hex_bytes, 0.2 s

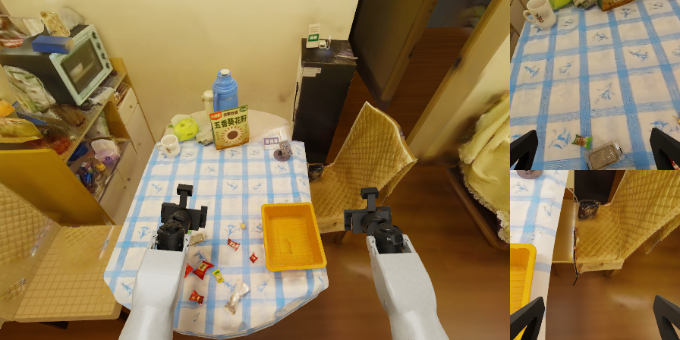R 352 713 441, 10 61 79, 99 -15 -1, 89. L -217 710 453, -5 59 81, 99 15 -4, 89. Base. Head 0 49. Camera 953, 0 75 66, 100 0 0

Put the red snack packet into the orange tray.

8008008008008008000228008008008008008000298777CC800800800
